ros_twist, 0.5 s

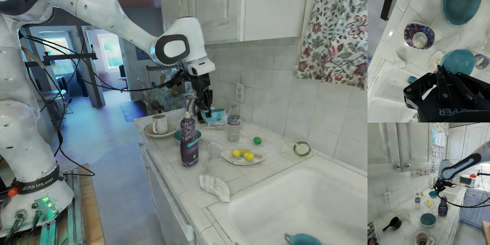R 604 -160 221, 17 -10 -98, 85 51 9, 4. Camera 187 -693 476, 45 80 -39, 85 -52 -8

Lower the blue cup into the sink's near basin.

twist: {linear: {x: -0.030, y: -0.277, z: -0.081}, angular: {x: -0.18, y: 0.18, z: 0.98}}
gripper: {position: 0.000}
